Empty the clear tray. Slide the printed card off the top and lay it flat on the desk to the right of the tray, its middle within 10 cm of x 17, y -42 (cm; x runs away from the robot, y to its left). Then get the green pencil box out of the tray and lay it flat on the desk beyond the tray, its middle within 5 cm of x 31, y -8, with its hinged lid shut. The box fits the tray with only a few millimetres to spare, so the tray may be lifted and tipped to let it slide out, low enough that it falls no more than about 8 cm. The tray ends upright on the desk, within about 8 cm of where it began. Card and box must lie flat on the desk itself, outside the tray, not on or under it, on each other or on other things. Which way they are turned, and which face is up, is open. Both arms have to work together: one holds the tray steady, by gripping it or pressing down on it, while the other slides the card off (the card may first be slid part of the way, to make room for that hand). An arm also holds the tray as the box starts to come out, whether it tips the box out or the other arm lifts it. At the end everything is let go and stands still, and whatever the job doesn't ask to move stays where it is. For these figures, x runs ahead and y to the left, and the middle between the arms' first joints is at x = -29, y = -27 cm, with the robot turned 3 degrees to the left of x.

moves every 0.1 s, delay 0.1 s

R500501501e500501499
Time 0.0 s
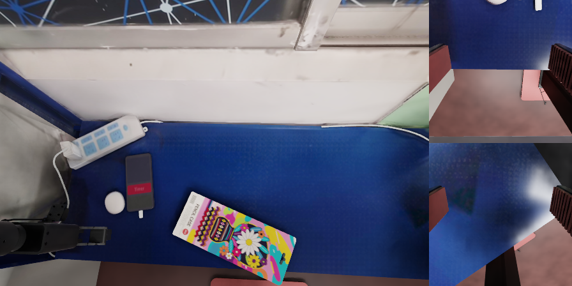C572 R644665255499600495572497430087e624633212 L422660247503600501600497498087e393632209

R497502504502497500500e501502498 L498500499
R494504510504494500500e502505495 L498500499
R491507514505491501500e504507493
R487509517507489501500e505509491 L498500500
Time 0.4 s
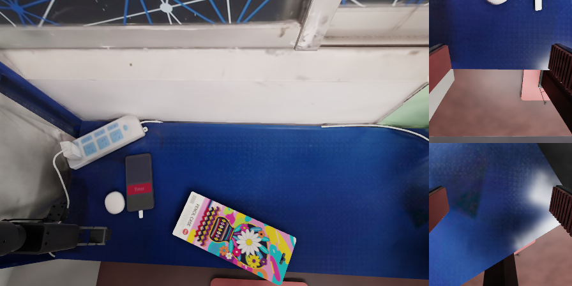C572 R643666258498600499576500435087e624635211 L422660247503600501600497498087e393632209

R482509520509487502500e506511489 L498500500
R476509521509485503500e507511488
R469509520509484505500e508512486
R462509518510483506500e508513484
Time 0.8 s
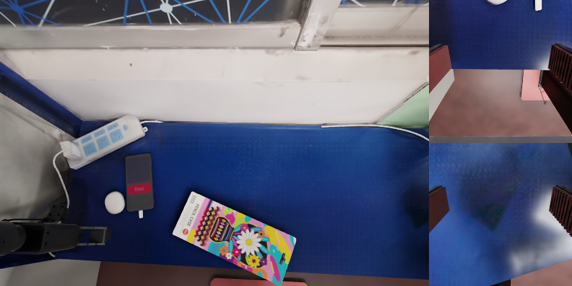C572 R635670268494599512587511451087e627639206 L422660247503600501600497498087e393632209

R456507514510484508500e509514482
R451505509510484509500e509513482
R447503503509483510500e509513481
R444500497508484512500e509511482
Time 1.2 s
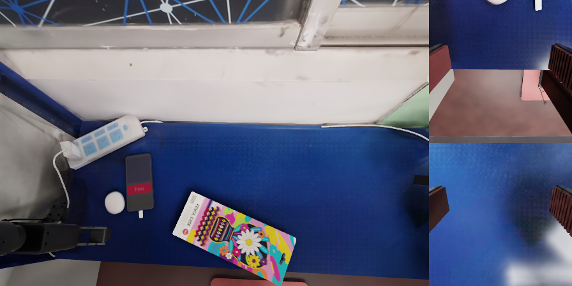C572 R617672275478594525593528476087e631644199 L422660247503600501600497498087e393632209

R444497491506485513500e509511482
R445494486505486513500e509509483
R449492483504488513500e508509484
R455491481503489512500e507508485
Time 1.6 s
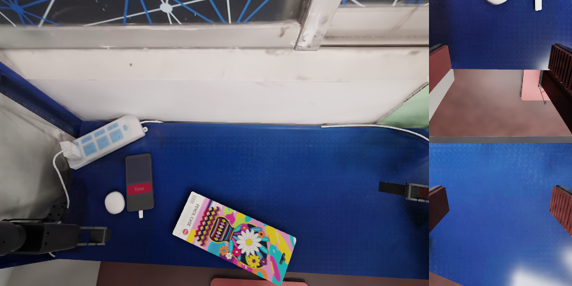C572 R596670274458587528590544497087e634648192 L422660247503600501600497498087e393632209

R461490481502491511500e506506487
R468491482501493510500e504505489
R477493485501494507500e503504492
R487496490500497504500e502502496
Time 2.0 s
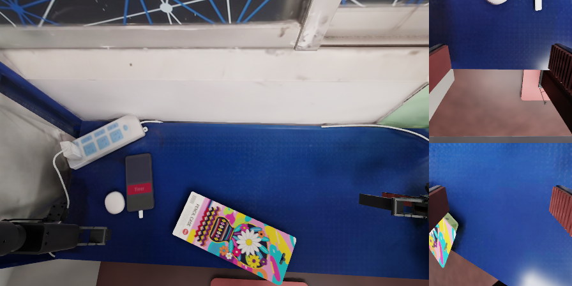C572 R579665267440576525580559511087e636651187 L422660247503600501600497498087e393632209

R495499495e500501499
R498501498
R498501498
R499500498
